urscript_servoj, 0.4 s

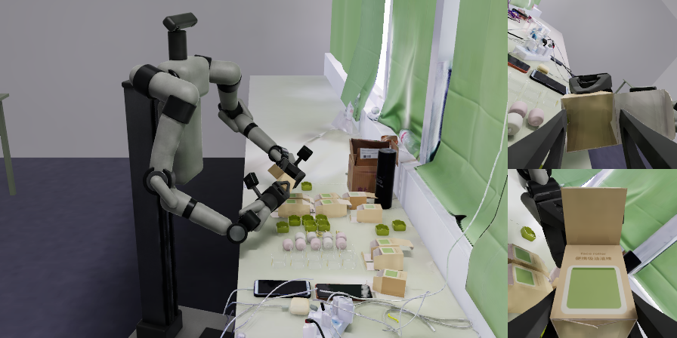R joints 15 24 -12 -88 -13 -71 -42, 394 -10 153, 20 97 16, 65 -25 72, 47. L joints 11 53 -23 -112 59 2 -61, 396 41 172, 18 -97 17, -81 -5 58, 44. Torso joints 677. Base. Camera 847 -1666 844, -30 89 -34, 95 32 0
servoj([0.2574, 0.4234, -0.2040, -1.5404, -0.2318, -1.2330, -0.7358]) # right
rq_move(121) # right
servoj([0.1925, 0.9317, -0.4092, -1.9555, 1.0328, 0.0431, -1.0560]) # left
rq_move(129) # left
set_torso([0.677])
set_base([0.000, 0.000, 0.0000])

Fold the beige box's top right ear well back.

servoj([0.2557, 0.4229, -0.2055, -1.5418, -0.2309, -1.2471, -0.7361]) # right
rq_move(251) # right
servoj([0.2084, 0.9699, -0.4095, -2.0086, 1.0516, 0.0373, -1.0318]) # left
rq_move(127) # left
set_base([0.000, 0.000, -0.0002])
